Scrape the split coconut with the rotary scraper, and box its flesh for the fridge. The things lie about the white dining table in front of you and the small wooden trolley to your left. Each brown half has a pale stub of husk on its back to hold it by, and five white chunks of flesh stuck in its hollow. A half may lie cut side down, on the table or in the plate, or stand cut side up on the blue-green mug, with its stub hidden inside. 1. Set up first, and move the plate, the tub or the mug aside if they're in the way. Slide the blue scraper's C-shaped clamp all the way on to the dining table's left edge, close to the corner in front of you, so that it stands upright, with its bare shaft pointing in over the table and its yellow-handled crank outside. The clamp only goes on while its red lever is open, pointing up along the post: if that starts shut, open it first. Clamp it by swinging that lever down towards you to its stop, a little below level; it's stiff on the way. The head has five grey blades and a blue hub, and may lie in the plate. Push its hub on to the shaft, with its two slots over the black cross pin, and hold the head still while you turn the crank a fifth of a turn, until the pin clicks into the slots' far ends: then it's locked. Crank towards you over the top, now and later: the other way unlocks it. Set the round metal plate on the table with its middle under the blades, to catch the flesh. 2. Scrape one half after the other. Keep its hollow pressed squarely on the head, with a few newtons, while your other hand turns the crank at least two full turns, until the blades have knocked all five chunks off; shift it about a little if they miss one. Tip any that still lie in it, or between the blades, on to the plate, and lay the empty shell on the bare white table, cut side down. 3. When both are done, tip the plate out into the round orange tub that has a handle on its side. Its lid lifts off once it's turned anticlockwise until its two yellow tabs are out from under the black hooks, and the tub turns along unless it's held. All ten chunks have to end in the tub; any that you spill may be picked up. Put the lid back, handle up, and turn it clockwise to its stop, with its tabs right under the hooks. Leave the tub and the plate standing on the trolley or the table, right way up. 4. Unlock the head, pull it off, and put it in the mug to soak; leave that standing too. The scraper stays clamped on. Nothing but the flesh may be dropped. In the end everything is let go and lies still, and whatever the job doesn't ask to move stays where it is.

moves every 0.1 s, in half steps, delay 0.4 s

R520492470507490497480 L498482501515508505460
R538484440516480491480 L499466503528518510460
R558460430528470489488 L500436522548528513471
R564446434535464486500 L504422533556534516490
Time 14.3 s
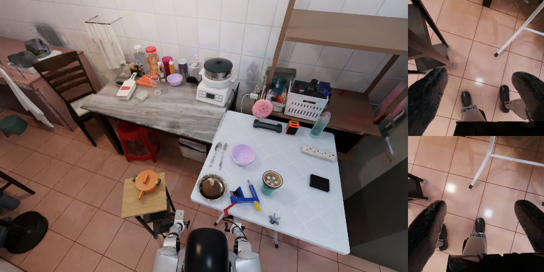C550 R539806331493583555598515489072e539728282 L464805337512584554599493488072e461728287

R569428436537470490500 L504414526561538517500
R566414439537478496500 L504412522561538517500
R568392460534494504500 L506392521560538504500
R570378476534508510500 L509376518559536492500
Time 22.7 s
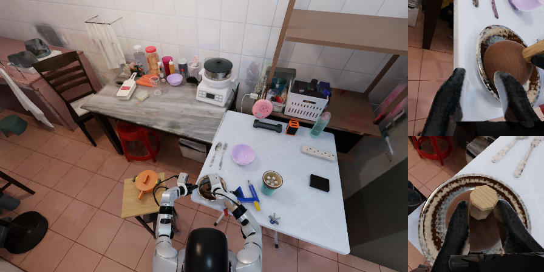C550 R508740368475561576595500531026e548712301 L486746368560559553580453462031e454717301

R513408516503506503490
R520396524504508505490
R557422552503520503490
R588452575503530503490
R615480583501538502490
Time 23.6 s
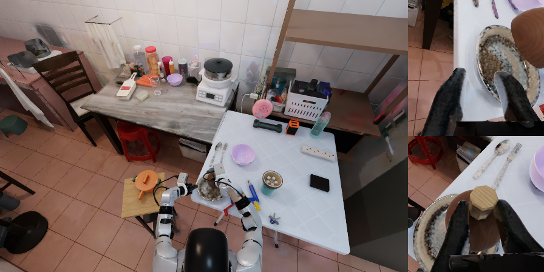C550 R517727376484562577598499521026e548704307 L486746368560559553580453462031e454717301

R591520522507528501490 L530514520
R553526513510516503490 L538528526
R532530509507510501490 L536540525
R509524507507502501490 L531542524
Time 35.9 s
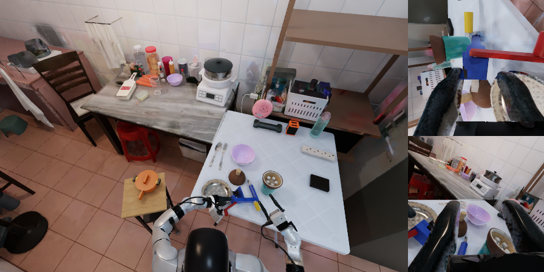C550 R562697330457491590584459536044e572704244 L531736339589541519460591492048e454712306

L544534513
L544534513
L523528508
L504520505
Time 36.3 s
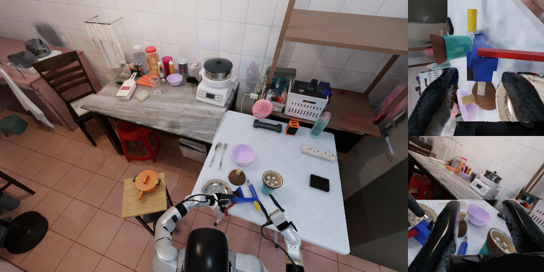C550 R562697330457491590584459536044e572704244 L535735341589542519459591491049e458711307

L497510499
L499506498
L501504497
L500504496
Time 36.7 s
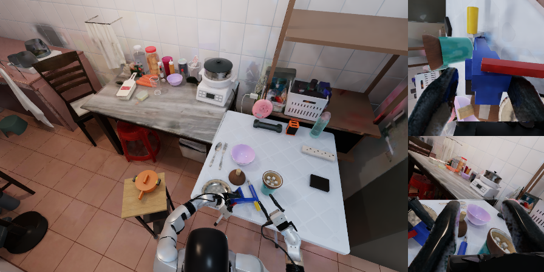C550 R562697330457491590584459536044e572704244 L542739343589542519459591489049e467711309

L500504496
L500502496
L500504496
L502504495
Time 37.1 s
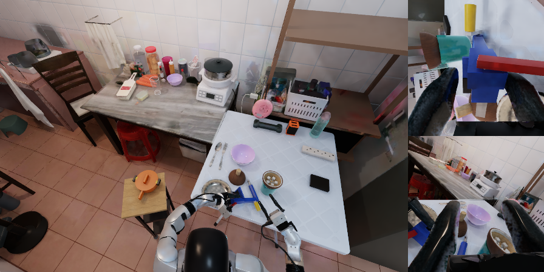C550 R562697330457491590584459536044e572704244 L542740344588543519459590489049e467711309

L502504495
L500504496
L500504496
L503504490504502500500
L507506484506502500500
L508506482506504500500
L505506485
L504504488
L503502492
L502502495
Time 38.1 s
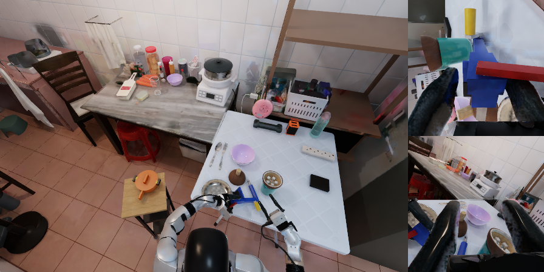C550 R562697330457491590584459536044e572704244 L542740342589542519459591491049e466711308

L500504496
L500502496
L500504496
L500502496
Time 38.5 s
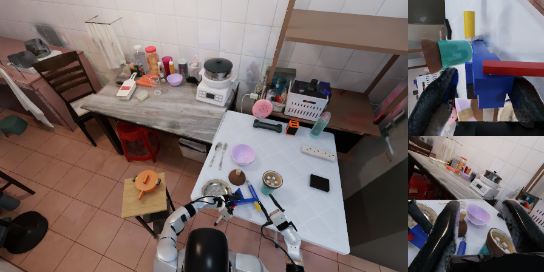C550 R562697330457491590584459536044e572704244 L543740341589542519459591492049e466712308

L500502496
L500502496
L500502496
L500502496
L500502496
L500502496
L502502495500500500460
L502502495500500500460
L501500497500500500463
L501500497500502500468
L501500497500502500468
L500502500500500500468
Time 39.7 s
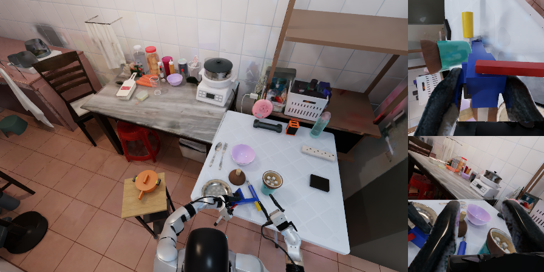C550 R562697330457491590584459536044e572704244 L543740341589542519459591492035e466712308

L498480501
L496460500
L497442497
L501428497500500494490
L506444498499500492490
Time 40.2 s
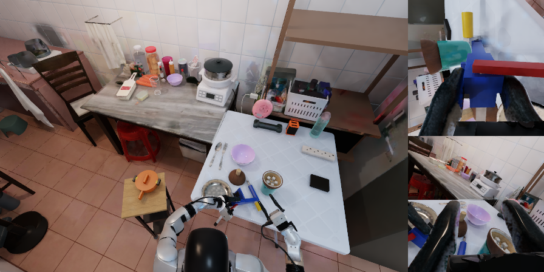C550 R562697330457491590584459536044e572704244 L543740341589542519459591492032e466712308

L507460497501502491490
L507478501500500494490
L507480501501500493490
L505482502501500493490
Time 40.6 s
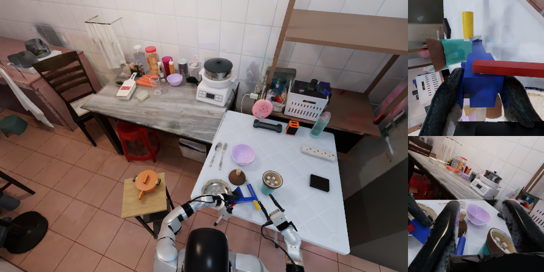C550 R562697330457491590584459536044e572704244 L541734340587545519455589492032e463711308

L505482502501500493490
L506482500501500493490
L506482500501500493490
L507482501500500494490
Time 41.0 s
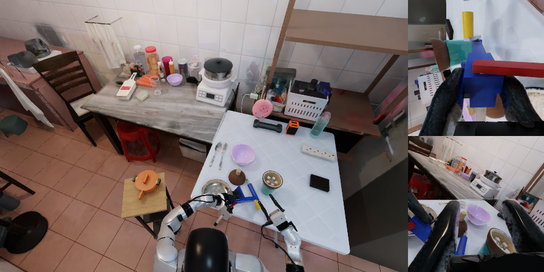C550 R562697330457491590584459536044e572704244 L541733340587545519456589492032e463711308

L505484502
L503486503
L503486503
L503484503
L505484502
L505484502
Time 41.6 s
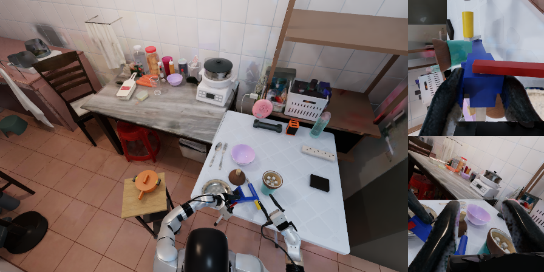C550 R562697330457491590584459536044e572704244 L541732340587545519456590492032e462711308

L505486502
L505486502
L503486503
L503486503
L505484502501500493490
L505484502501500493490
L494454500497500493490
R501500502 L482426498492500490490
L473420498475500480490
L473426498461500468490
L470444499452500461490
L468454502450498460490
L467456504450498460490
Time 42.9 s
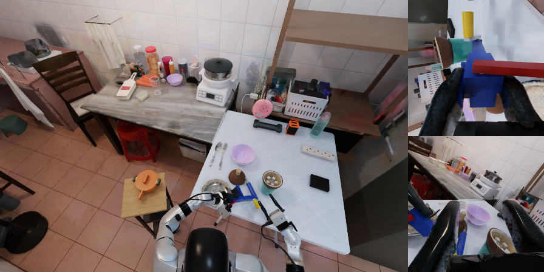C550 R562697330457491590584459535044e572704244 L538728340588545518457589488032e460710308

L467454504450498460490
L467456504450498460490
L467456504450498460490
L468454506450498460490
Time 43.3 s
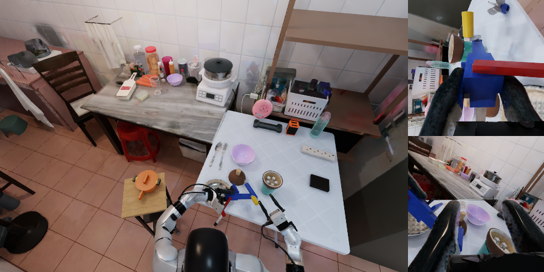C550 R563697330458491590584459535044e572704244 L532720340595531509475588459032e456711307

L468454506451496459490
L468456506450496460490
L471458507450496460490
L472454505451498459490
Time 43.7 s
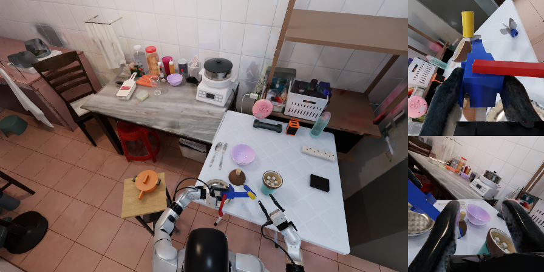C550 R563697330458491590584459535044e572704244 L527717341599516504490576436032e455713305

L474456506452498461490
L475456503452498461490
L478458504452498461490
L478458504452498461490
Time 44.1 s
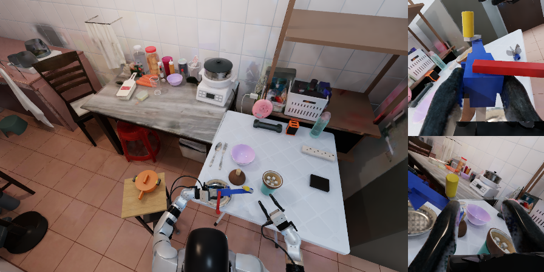C550 R563697330458491590584459535044e572704244 L522712342600498505505553416032e453716302

L479458506452498461490
L482458503452500461490
L482460503452500461490
R485500510 L484460502452500461490
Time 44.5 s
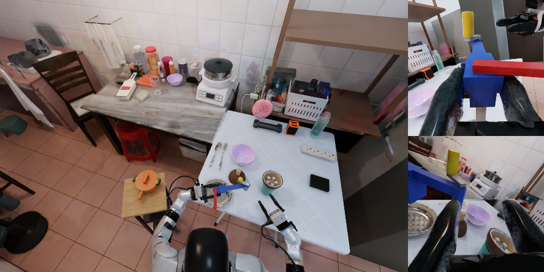C550 R563697330458491590584459535044e572704244 L518708343597480511515523404032e452719298

R468500523 L484462502453500463490
R456502530 L484460502455500464490
R452504532 L486464501456500466490
R454506531 L488466498463500467490
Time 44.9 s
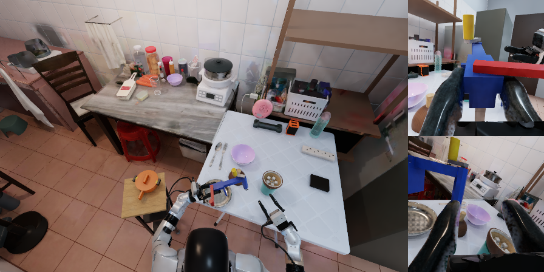C550 R562697330458491590584459535044e572704245 L514703345592466522519489402032e451722294

R452506532496500500500 L490468496469500471490
R470506521 L493476494484502481490
R484506509 L496480495494502490490
R498504501 L500486494500502494490
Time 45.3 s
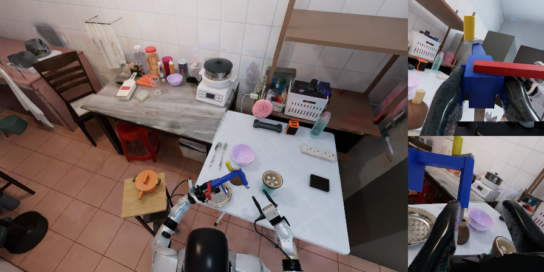C550 R556697335458490590584459535044e573705249 L512700347584459535517459411032e451724291

L500486494502502495490
L500486494504502494490
L500488494504502494490
L500488494504502494490
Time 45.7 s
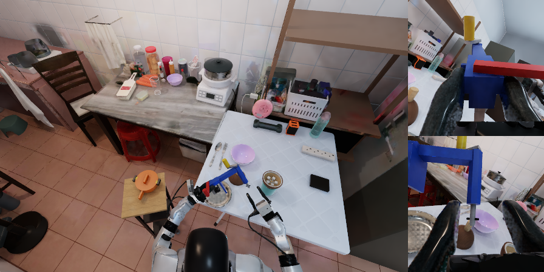C550 R551697339458492590584460536044e574705252 L510698347580457541514447416032e451725289

L500488494504502494490
L500490494502502495490
L500490494502502495490
L500490496
L500492496
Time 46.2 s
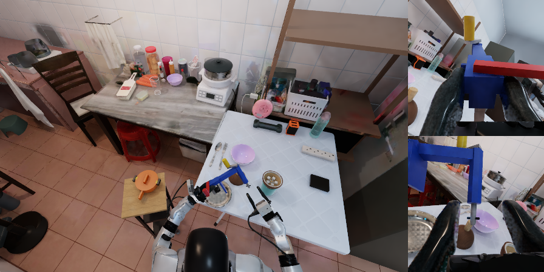C550 R551697339458492590584460536044e574705252 L511698347580456541514447416032e451725289

L500492496
L500492496
L500492496
L500492496
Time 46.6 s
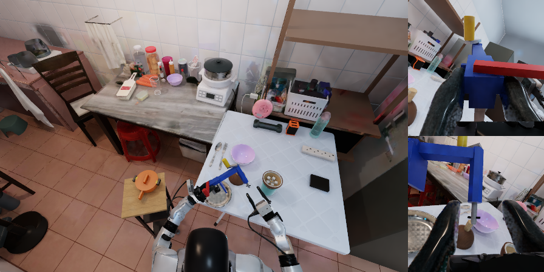C550 R551697339457492590584460536044e574705252 L510697347580456541513447416032e451725289

L500492496
L500492496
L500494496
L500496496
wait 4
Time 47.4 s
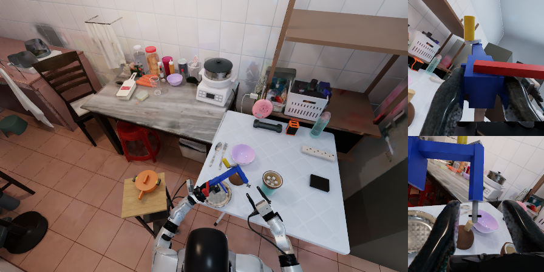C550 R551697339457492590584460536044e574706252 L510697346580455540512447416032e451725289

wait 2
R495506509504498500500
R491512516510496503500
R488514529508496503500
R484516535503496503500
R479508539
R480506540
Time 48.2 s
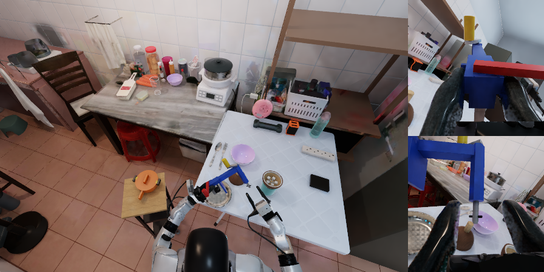C550 R550697339457490590584459536044e574706253 L510696346579454540512448416032e451725289

R478504543
R479504545
R488508529
R497510514
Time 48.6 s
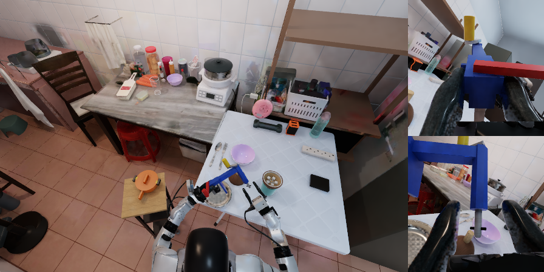C550 R547697345455485588584459536044e573710260 L510696346579454540512448416032e451725289

R500506504
R501502502
hold
hold
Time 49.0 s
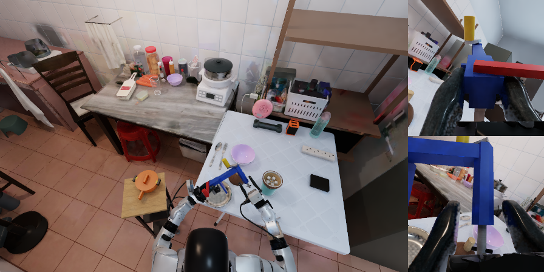C550 R544697352455486588584460536044e573711267 L510696346579454540512448416032e451725289

hold
R501500504500500500460
R502500506499500498460
R502500506499500498470
R499502503499498498476
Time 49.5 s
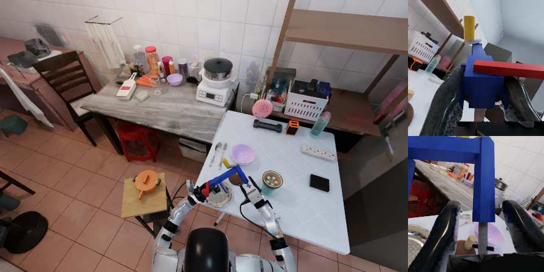C550 R544698352455486588584460536044e573711267 L510696346579454540512448416032e451725289

R500502500499498498476
R500502500499500498476
hold
hold
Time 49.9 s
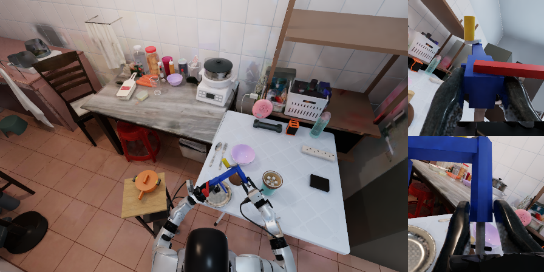C550 R544697352456486589584460536024e573711267 L510696346579454540512448416032e451725289

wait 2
R500496500 L500506500500500500519
R500490500500500500490 L500512500500500500519
R501490502 L501512502500500500516
R503488501 L497514510
R503486501 L478524498499494503500
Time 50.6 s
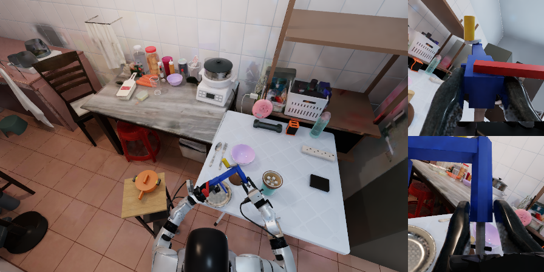C550 R544698352456486589584460536024e573711267 L510696346579454540512448416033e451725289

R503486501 L457534489499494503500
R503486501 L434544479500494506500
R502484499508500503490 L424546472504494509500
R502482499508500503490 L418544479514490525500
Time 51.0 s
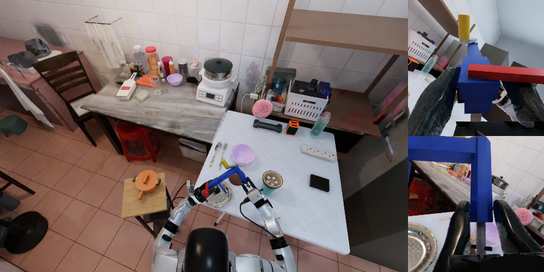C550 R544698352455489589583459537024e573711267 L510697345579452538509448415049e451726288

R502482499507500501490 L419540487526486539500
R486482508510500492490 L423538496535482551500
R472480516512502482490 L426542499537478554500
R457480521515504473490 L426544504537476554500
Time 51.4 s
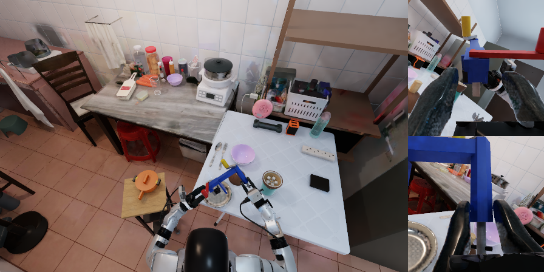C550 R544699352455490589583459537024e573711267 L499703340580454538512450414049e445725281

R451484522515504468490 L424542504537476554500
R447484523515506466490 L425542506535478555500
R446484526516506464490 L425542506536476557500
R444486527518506463490 L432542508537476556500
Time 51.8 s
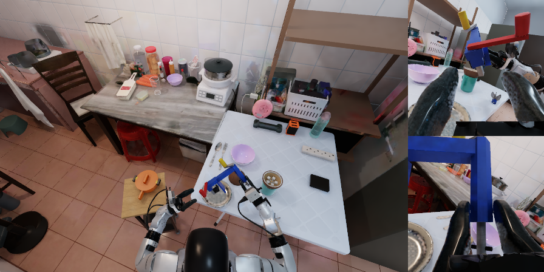C550 R541697355455490589579450535024e573710271 L486709338588469537531479407049e436721276

R444488527517506461490 L437540510537476556500
R441490524516506464490 L442540512537476556500
R439490520516506464490 L445542513536476557500
R440492517518506463490 L452540515537476554500
